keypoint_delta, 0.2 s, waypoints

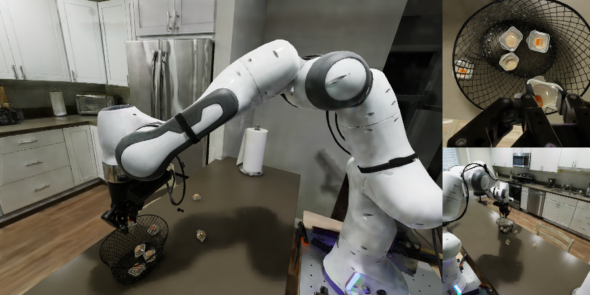R -241 413 417, -2 100 0, -31 0 -95, 27. Camera 575, 3 34 94, 100 -8 0

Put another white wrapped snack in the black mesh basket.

R500497499504500494507500503
